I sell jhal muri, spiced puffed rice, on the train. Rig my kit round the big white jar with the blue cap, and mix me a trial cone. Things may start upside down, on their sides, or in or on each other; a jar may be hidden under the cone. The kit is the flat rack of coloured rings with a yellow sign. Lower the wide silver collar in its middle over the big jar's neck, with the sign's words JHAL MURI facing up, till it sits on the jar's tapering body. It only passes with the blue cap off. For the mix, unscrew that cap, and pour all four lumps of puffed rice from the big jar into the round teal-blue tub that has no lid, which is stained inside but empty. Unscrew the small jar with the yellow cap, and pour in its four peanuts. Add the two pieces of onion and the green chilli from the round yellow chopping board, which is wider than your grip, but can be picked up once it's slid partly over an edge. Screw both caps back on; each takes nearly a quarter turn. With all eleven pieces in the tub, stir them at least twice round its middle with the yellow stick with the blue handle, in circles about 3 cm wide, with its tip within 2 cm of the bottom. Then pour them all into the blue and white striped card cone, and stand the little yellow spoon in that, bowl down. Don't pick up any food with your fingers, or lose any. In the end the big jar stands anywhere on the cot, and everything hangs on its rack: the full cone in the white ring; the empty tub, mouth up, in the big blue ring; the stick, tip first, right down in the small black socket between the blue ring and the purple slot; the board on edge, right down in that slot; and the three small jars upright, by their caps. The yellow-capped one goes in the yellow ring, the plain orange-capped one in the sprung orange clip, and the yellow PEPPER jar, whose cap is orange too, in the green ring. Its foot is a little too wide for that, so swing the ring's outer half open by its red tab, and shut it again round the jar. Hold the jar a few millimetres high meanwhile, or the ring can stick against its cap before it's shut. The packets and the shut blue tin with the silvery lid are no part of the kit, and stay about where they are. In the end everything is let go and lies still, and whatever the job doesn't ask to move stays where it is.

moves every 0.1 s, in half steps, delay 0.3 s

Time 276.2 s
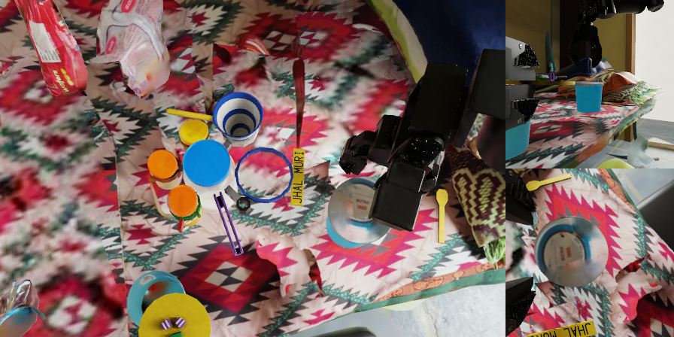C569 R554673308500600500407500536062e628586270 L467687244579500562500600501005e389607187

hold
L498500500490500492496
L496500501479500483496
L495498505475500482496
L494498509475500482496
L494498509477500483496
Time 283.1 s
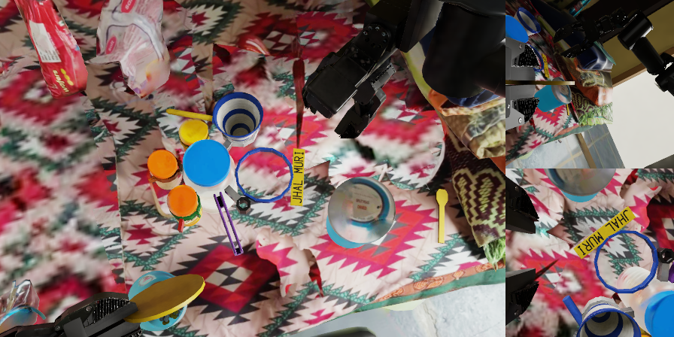C569 R534673336479598493428490569043e611592285 L467649257588521542528548417005e385582180

R489504520497512505500 L513494517501512513496
R487504522497514505500 L514498520502516517496
R485504523497514505500 L517496522504516517496
R490504518497510503500e487518503 L512494519503510513496
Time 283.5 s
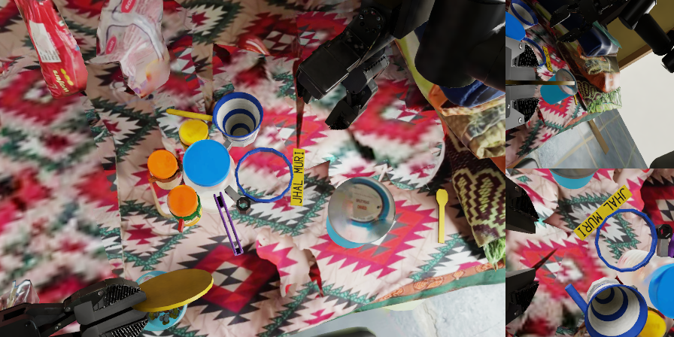C569 R531673341475596492435489575043e608593286 L469650260589531533514550415005e385582181

R490504518497512505500e487518503 L513494517501512513496
R485504521494514507500 L514498520502516517496
R485504523496516507500 L519496525504518519496
R485504523496516507500 L519496525504518519496
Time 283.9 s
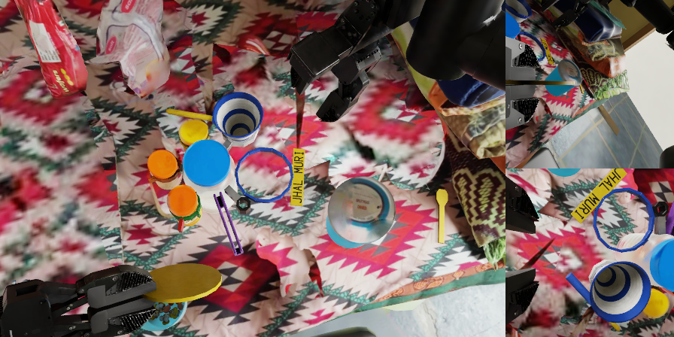C569 R528673344471595493440488579043e605595288 L472650263588539526502552414005e384584184

R487504520494516507500 L519494527504518519496
R486504517495516505500 L517494524502516519496
R489504514497516505500 L519494525502518519496
R487504511496516507500 L519494525504520519496
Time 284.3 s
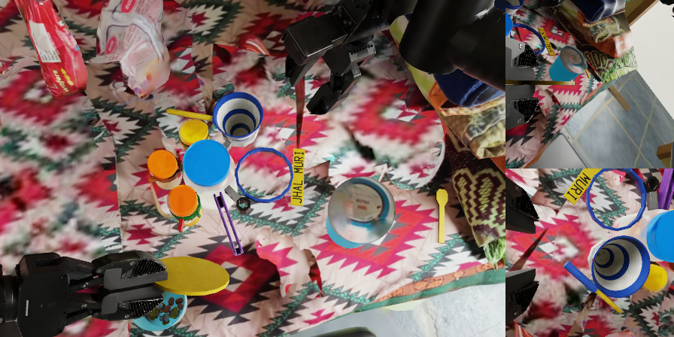C569 R524673349464593493451488586043e602597289 L475650268584553513481551416005e384588191

R492504510496514507500 L517494526504516517496
R490504508494514507500 L515496526504516519496
R490504508494516507500 L517498526501518521496
R490504508497516505500 L517496526502518519496
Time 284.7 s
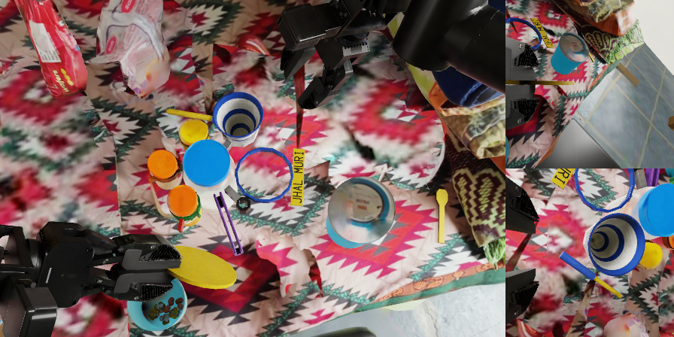C569 R521673351460591494459488591043e601598289 L478650271578563504466548419005e384592199

R492506506497516505500 L517496526504516519496
R489508504494514507500 L517498526503518521496e520528564
R489508502494514507500 L517496526504518519496e523528563
R491516502496516507500 L519498527502516517496
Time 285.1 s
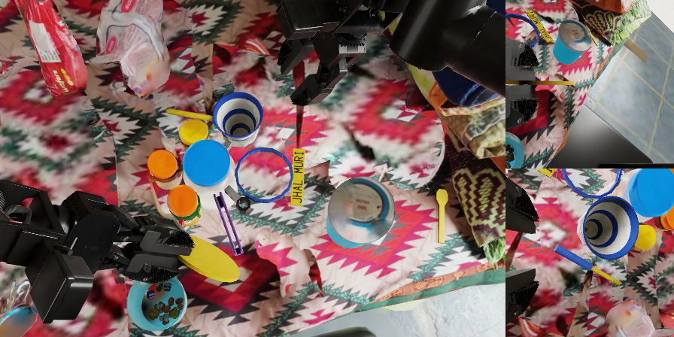C569 R519673353455589497470489595043e600599289 L481650275568573495449542425005e386596211

R493522503496516507500 L517500524502518519496
R496524499495514505500 L517498524502516519496
R498526500495514505500 L516498522502514517496
R495530497495512505500e498530489 L514500522502514517496
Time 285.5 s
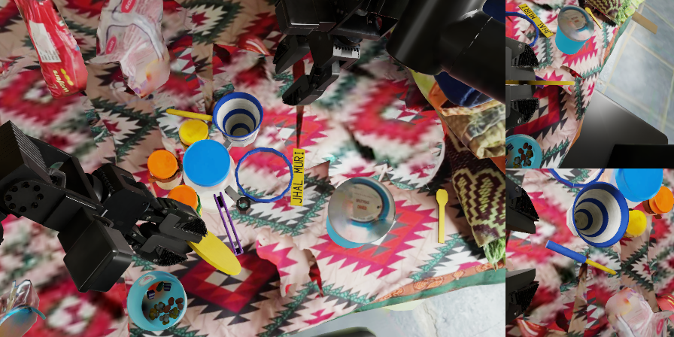C569 R516674354450586499480490598043e600602288 L484650279556582488434534433005e391600224

R497536495495512505500e499532487 L514500522502514517496
R497530495497510505500 L511500517501512513496
R500528498497510505500 L509500516501510513496
R499530496497510503500 L509502516501510513496
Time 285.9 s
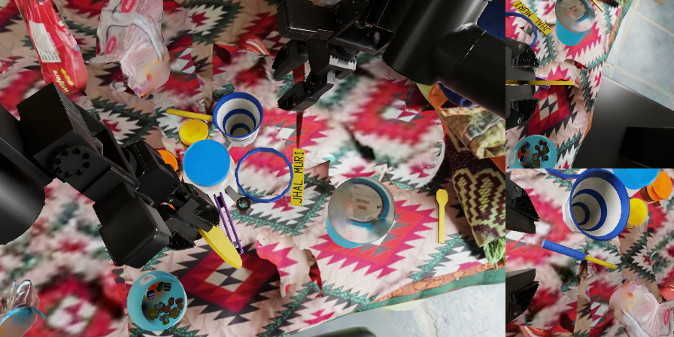C569 R514680353446584501490492599043e600606287 L488650284542589482422525442005e397600237

R501534494495510503500 L513500515501512513496
R497534493495510505500 L509500516501512513496e526472541
R501530496497510503500 L509500514502510511496e521466533
R499530494497508503500 L505500513502508511496
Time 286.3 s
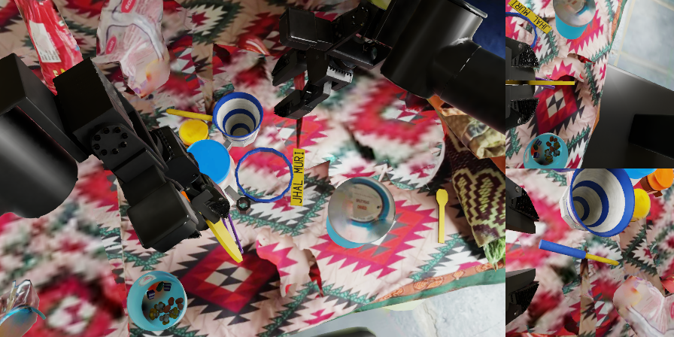C569 R514685353443582503497494600043e600610285 L489650286532592479416518449005e403599245

R499528496497508503500 L508502512502508511496
R499530496497508503500 L508502512502508511496
R499526496497508503500 L506502512500508510496e521468525
R499524494497506503500 L506502512500508508496e519462525
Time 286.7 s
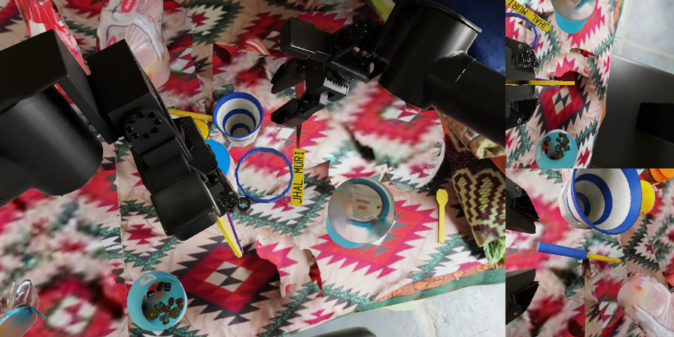C569 R513690352441581506503496600043e600613284 L491651289524595478412512455005e408594251

R501522496498506502500 L502500511502506509496
R502518498 L503500507501504506496
R501516496498504502500 L503504505
R500516498498506502500 L503506505501502504496e508474510
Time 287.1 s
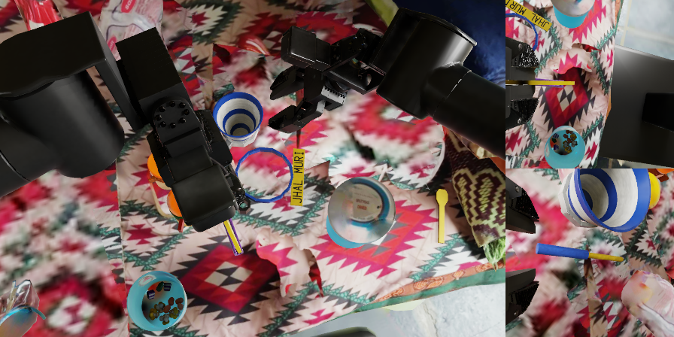C569 R513694352439579507507497600043e599615283 L492651290517596477409507459005e411590256

R501518496 L501506504e508468510
R501516496498504502500 L499504506501504504496
R503516497 L499506506
R502514498500504502500 L502506502
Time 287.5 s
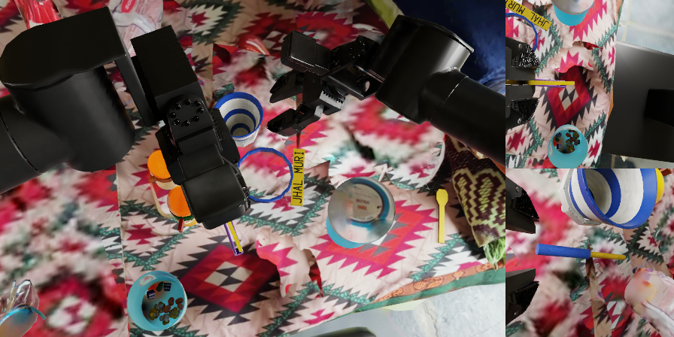C569 R512697352439579508510498599043e599616282 L493652291514596477408504462005e414588258

R500514498 L502506502500502502496e509480506
R501514496498504502500 L502506502499502504496e510474508
R500514498 L499504506
R502514498498504502500 L499504506502502502496
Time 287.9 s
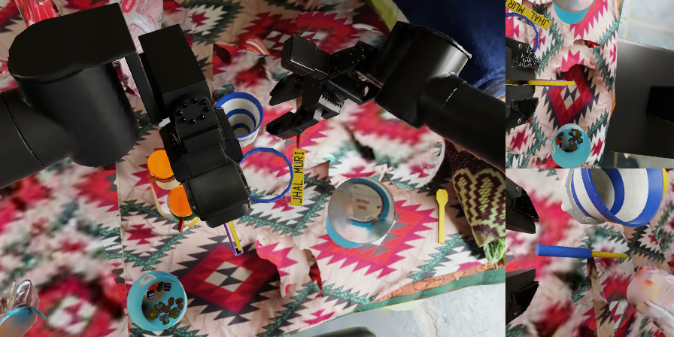C569 R512698351438578509512498599043e599618282 L493653292513596477407503463005e415585259

R502514498 L502504502
R503516497500504500500 L502504502501502504496
R500514498500504500500e498516489 L501506504e512480509
R501512496 L501504504e509478506
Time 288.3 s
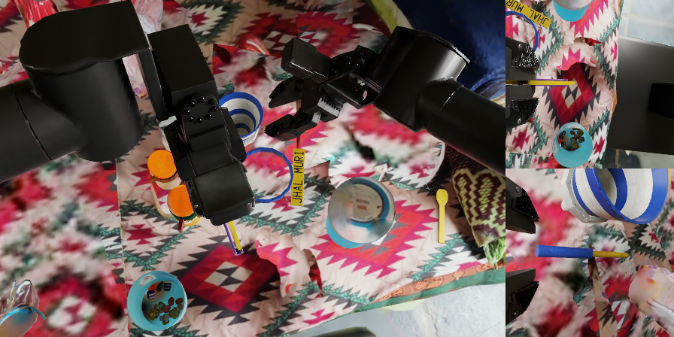C569 R512701351437577509515500599043e598619281 L494653292510597476407501465005e417582261

R501506496 L497500503
R504504499
R504504499
R504506499
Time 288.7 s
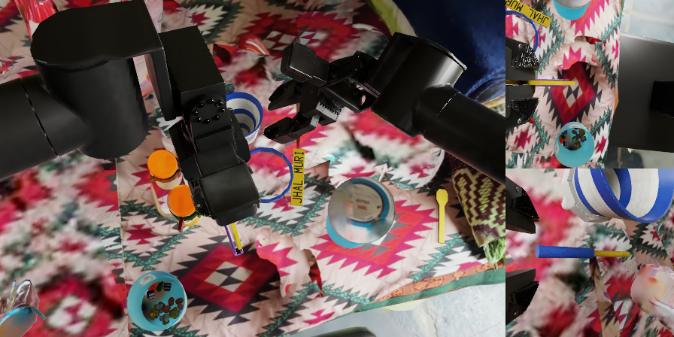C569 R511702351437577510516500599043e598621280 L494654293508597477406500465005e418580261

R504506499
R505504497
R503504497
R504504499
R506506499
R506506499
R504504499
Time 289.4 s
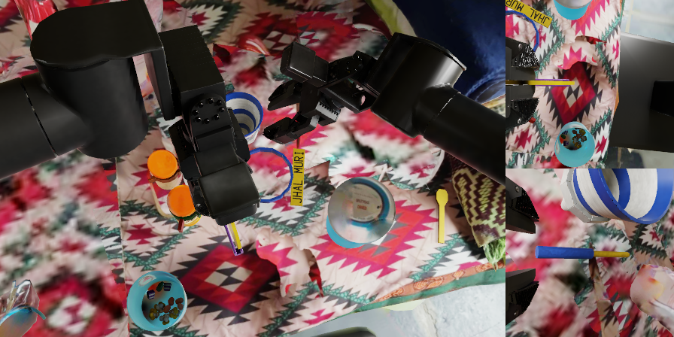C569 R511702351437577510516500599043e598621280 L494654293508597477406500465005e418580261

R504504499
R504506499
R504506499
R504504499
R504504499
R504504499
R504504499
R504504499
R504504499
R504504499
R502504498
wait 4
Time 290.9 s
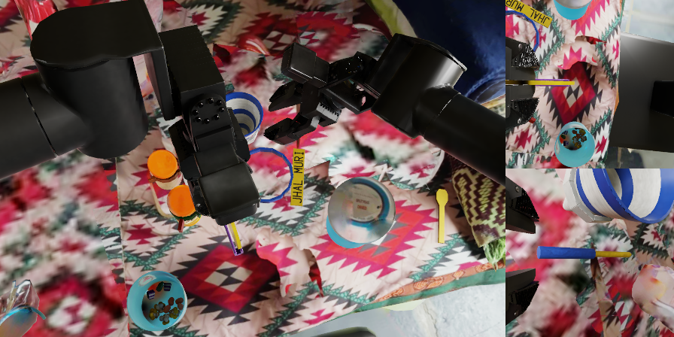C569 R511702351437577510516500599043e598621280 L494654293508597477406500465005e418580261

L500506502500502500496
L498512502
L498518502
L498514500
L498514498
L500514498
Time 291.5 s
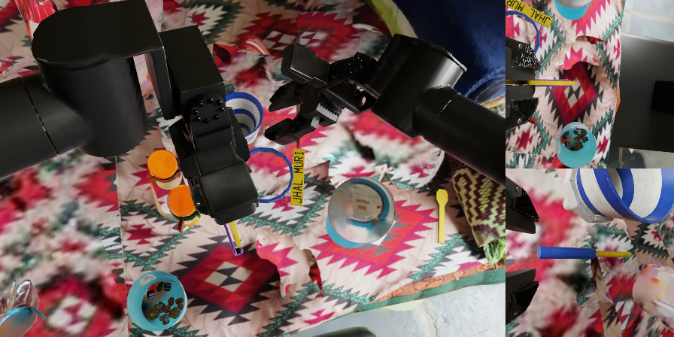C569 R511702351437577510516500599043e598621280 L494655293508597477406500466005e418580262

L500518498e503496503
L500518498e505496503
L498516500
L498514500
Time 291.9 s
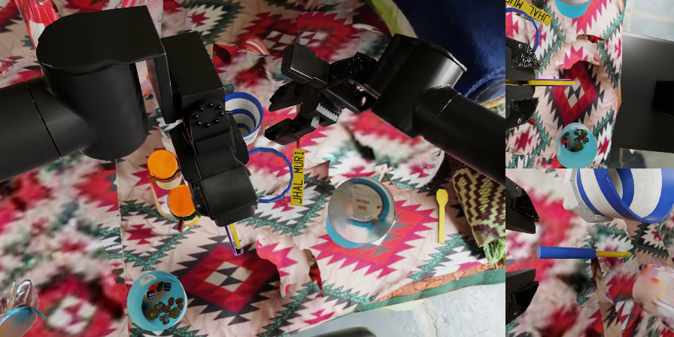C569 R511702351437577510516500599043e598621280 L494658293508597477406500466005e419581262

L498516500
L498518498
L500518498
L500518498
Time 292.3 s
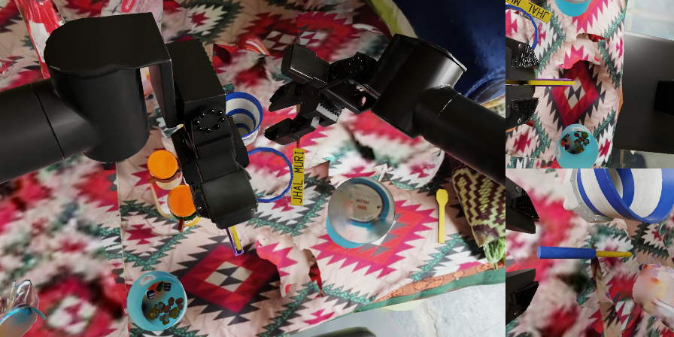C569 R511702351437577510516500599043e598621280 L494661293508597477406500465005e419581262

L500518498
L498518498
L500512498
L500506498
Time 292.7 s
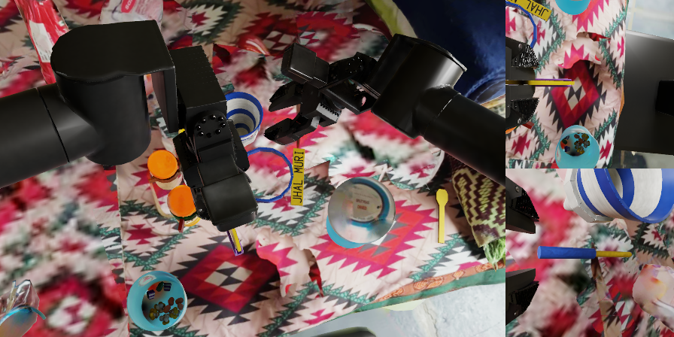C569 R511703351437577510516500599043e598621280 L494664293508597477406500465005e419582262

L498506498
L498506498
L498506498
L498504498
L498504498
L500500500
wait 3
L500500500500500500520
L500500500500500500520
L500500500500500500517
L500500500500500500508
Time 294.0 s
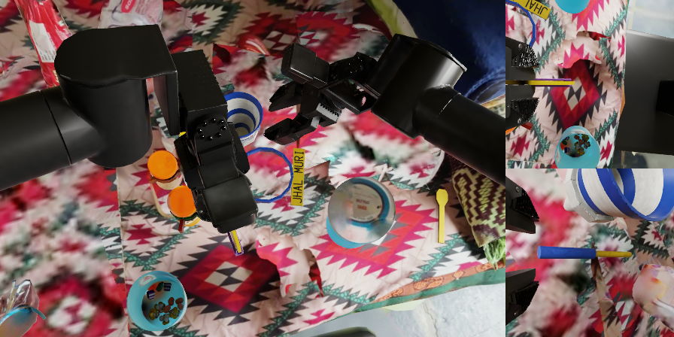C569 R511703351437577510516500599043e598621280 L494665293508597477406500466006e420583262

hold
hold
hold
hold
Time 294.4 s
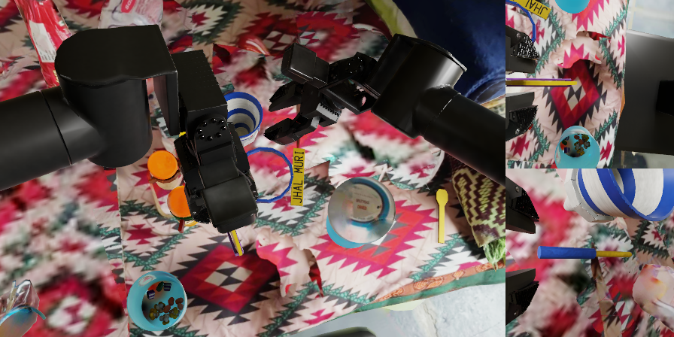C569 R511703351437577510516500599043e598621280 L494665293508597477406500466023e420583262

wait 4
R493508503500502502500 L498488502
R487516503 L497478505
R483520502 L498470508
R481518504500502500500 L496466509
R483520504 L496466509
R481522504 L496468509
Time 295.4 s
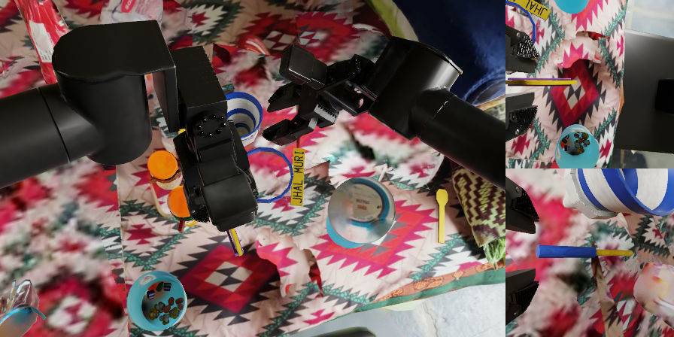C569 R510705351437577511517500599043e595622280 L493662294508597476406499466024e420582262

R489516504 L496478507
R487514501 L488490497499494496500
R483516502 L480500487495488493500
R477520501 L475504484495486493500
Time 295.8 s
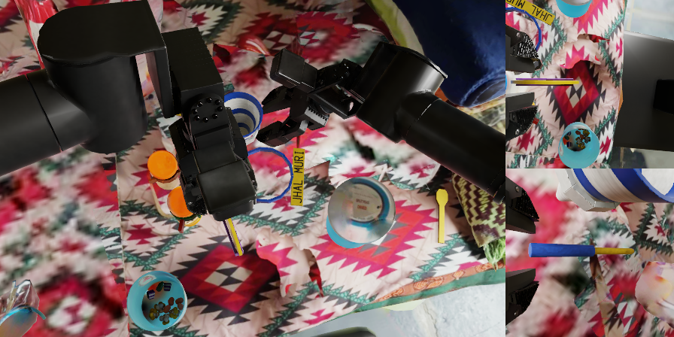C569 R507708352437577512518500598043e591624280 L493657295508597477406500466024e419580262

R481520504 L478506481495488495500
R489510504 L478510481495490495500
R496502501 L480514481493490494500
R498496502 L480518479493490494500
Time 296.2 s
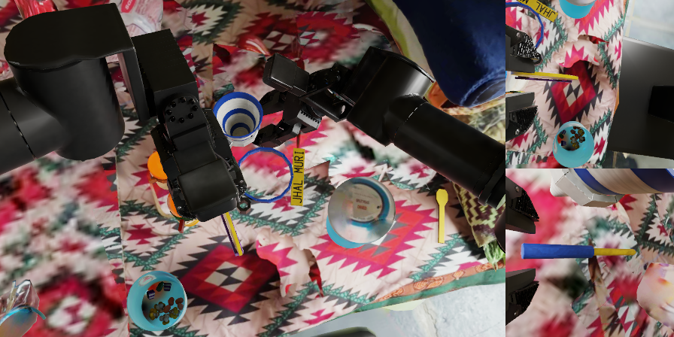C569 R504713353437577512518500598043e587625281 L489656292514596475409503459024e413580258

R498496502 L482518480495490495500
R498496502 L482518480495490495500
R499498504 L482518480495490495500
R497498503 L480518479495490495500
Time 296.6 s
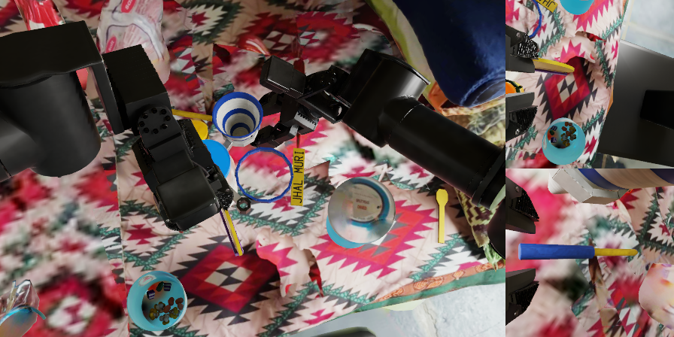C569 R503713352437577511518500598043e586626281 L485659289519594473412505453024e408582254

R498498502 L480518479495490495500
R496496499 L482518481495490495500
R498496500 L482518480495490495500
R500498502 L482518480495490495500
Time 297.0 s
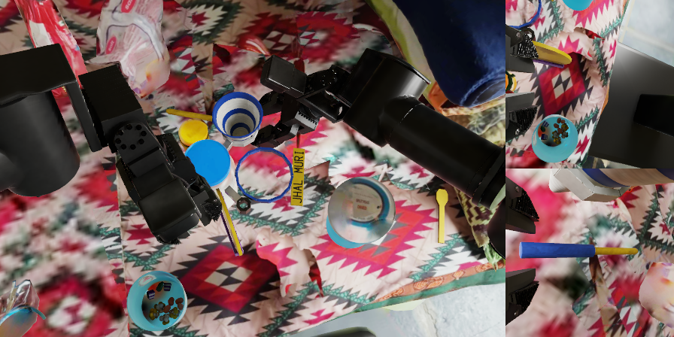C569 R504713353437577512518500598043e586626281 L482662286524593472415506448024e404584249

L482518480495488495500
L482518480495488495500
L480516479493490494500
L482516480493490494500
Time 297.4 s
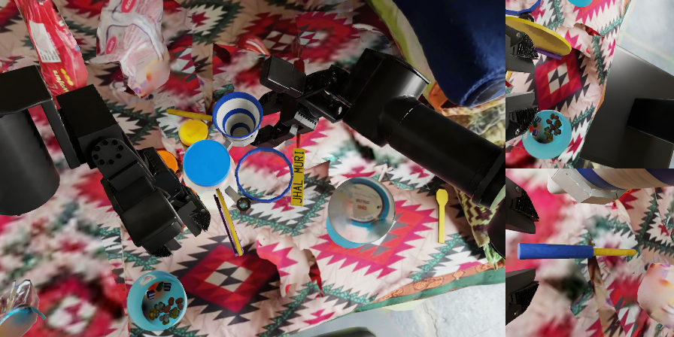C569 R503713353437577511518500598043e586626281 L479665282529591472419508442024e400586244

L482518481495490493500
L482518480495490493500
L480518479495490495500
L482518480495490495500
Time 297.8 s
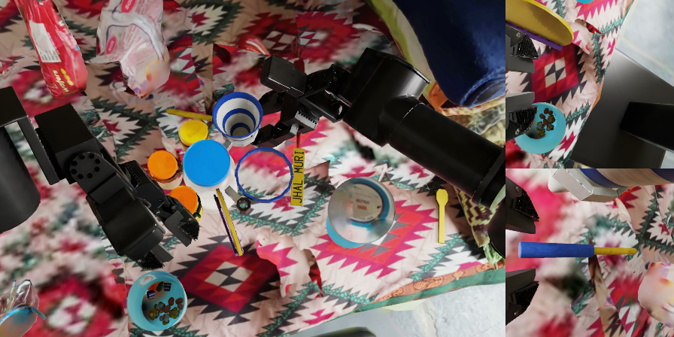C569 R503713353437577512518500598043e586626281 L475669279536589471424509435024e396588238

L482518480495490495500
L482518480495490495500
L482516480495490495500
L482516480495490495500
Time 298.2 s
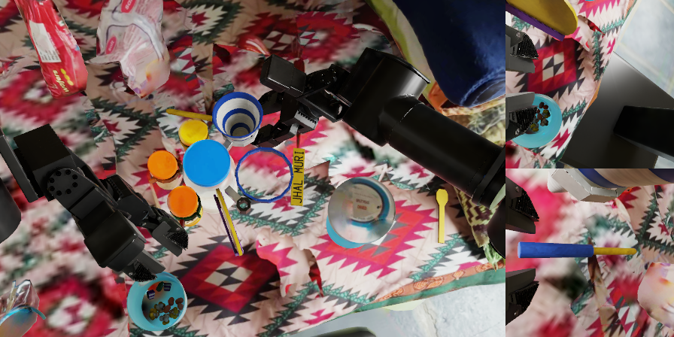C569 R503713353437577512518500598043e586626281 L471672275541587471429510430024e392589233

L482516480495490495500
L483518478495490495500
L482518480495490495500
L482518480495490495500
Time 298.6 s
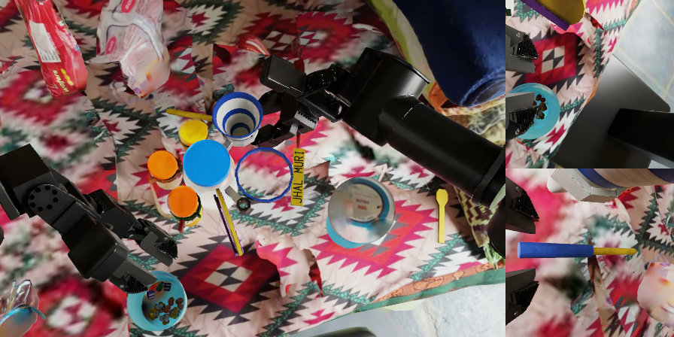C569 R503713353437577511518500598043e586626281 L468675272546584472434511425024e390591227

L482516481495490495500
L482516480494490492500
L482518480494490492500
L482518480495488495500
